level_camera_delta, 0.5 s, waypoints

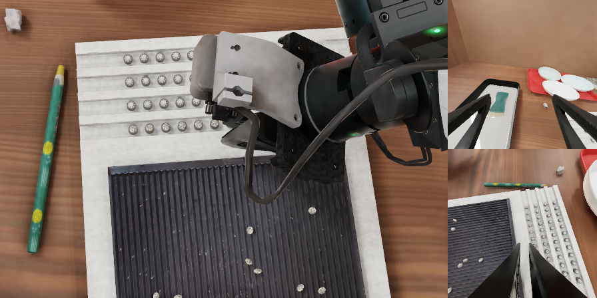R 61 673 248, -61 79 6, 8 -2 100, 14. L -254 552 242, -3 9 100, 99 -11 4, 95. Camera 730, 7 94 33, 100 -7 0

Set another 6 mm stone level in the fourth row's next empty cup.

R459501375498501511501 L500500500500500500500
